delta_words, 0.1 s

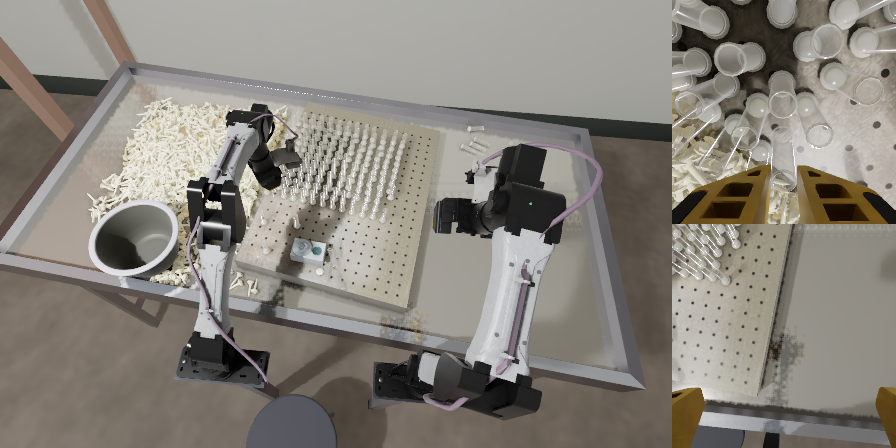R 278 607 353, 4 89 45, 100 -1 -8, 94. L -165 838 609, 12 99 5, 47 -2 -88, 12. Camera 958, 2 87 49, 100 -2 0

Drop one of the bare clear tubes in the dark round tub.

R right 0 L left 4 up 58 near 14 tipaway 3 tipright 1 close 5
